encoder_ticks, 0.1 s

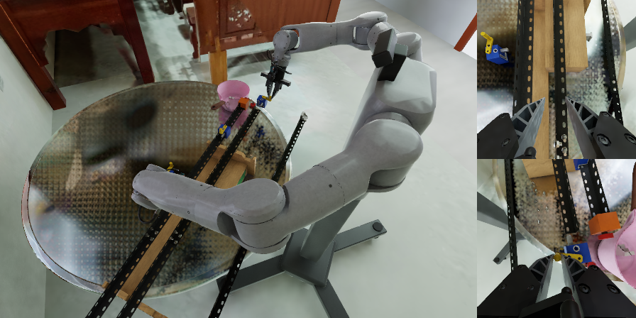R joints -31 -20 16 -83 18 15 68, 409 -326 143, 7 34 -94, 98 -18 0, 11. L joints 5 -36 21 -62 -29 -2 -67, 463 325 129, 0 -31 -95, -100 1 0, 34. Camera 120 640 940, 26 -56 -78, -91 -42 0
1696,1825,2229,1109,2247,2215,2822,11,2103,1636,2283,1348,1722,2023,1290,34

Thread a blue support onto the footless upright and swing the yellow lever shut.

1696,1825,2229,1109,2247,2215,2822,0,2114,1630,2283,1350,1719,2024,1300,34
